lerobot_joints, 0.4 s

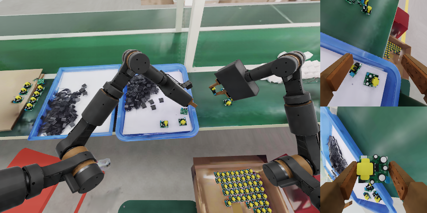R joints 158 -91 70 83 38 -98 -108, 629 -236 91, 31 49 -81, -51 -63 -58, 34. L joints -141 -122 125 -76 -29 86 9, 548 -116 120, -2 -72 -70, -87 -33 36, 56. Base. Head 0 55. Camera 190 -2 596, 57 0 -82, 0 -100 0
{"right_j1.pos": 158.0, "right_j2.pos": -91.0, "right_j3.pos": 69.6, "right_j4.pos": 83.0, "right_j5.pos": 37.5, "right_j6.pos": -98.3, "right_j7.pos": -107.7, "right_grip.pos": 47, "left_j1.pos": -141.0, "left_j2.pos": -122.1, "left_j3.pos": 125.4, "left_j4.pos": -75.5, "left_j5.pos": -29.0, "left_j6.pos": 86.1, "left_j7.pos": 8.5, "left_grip.pos": 78, "forward.pos": 0.0, "left.pos": 0.0, "turn_left.pos": 0.0, "pan.pos": 0.0, "tilt.pos": 55.0}

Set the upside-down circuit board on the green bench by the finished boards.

{"right_j1.pos": 158.6, "right_j2.pos": -90.3, "right_j3.pos": 60.6, "right_j4.pos": 82.1, "right_j5.pos": 30.3, "right_j6.pos": -97.5, "right_j7.pos": -112.1, "right_grip.pos": 31, "left_j1.pos": -142.9, "left_j2.pos": -121.8, "left_j3.pos": 130.3, "left_j4.pos": -74.0, "left_j5.pos": -27.5, "left_j6.pos": 89.7, "left_j7.pos": 11.1, "left_grip.pos": 73, "forward.pos": 0.0, "left.pos": 0.0, "turn_left.pos": 0.0, "pan.pos": 0.0, "tilt.pos": 54.9}
